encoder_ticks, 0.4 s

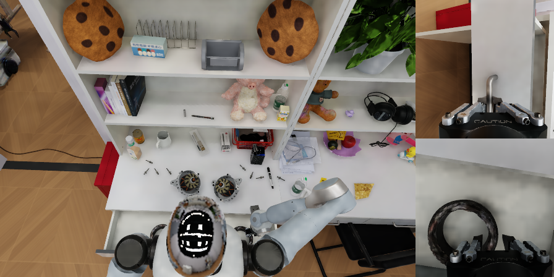R joints -154 -38 53 122 126 -4 39, 203 -261 -57, 0 0 -100, 18 -98 0, 35. L joints 139 -70 -34 -89 -111 4 42, 44 359 -79, 86 0 -50, 50 1 86, 10. Camera -143 -26 1368, 57 2 -82, 5 -100 1
298,1620,2653,3441,3477,1997,2493,35,3633,1253,1657,1036,791,2097,2531,10

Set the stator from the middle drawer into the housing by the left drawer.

275,1592,2648,3419,3481,2017,2479,36,3633,1253,1657,1036,791,2097,2531,0
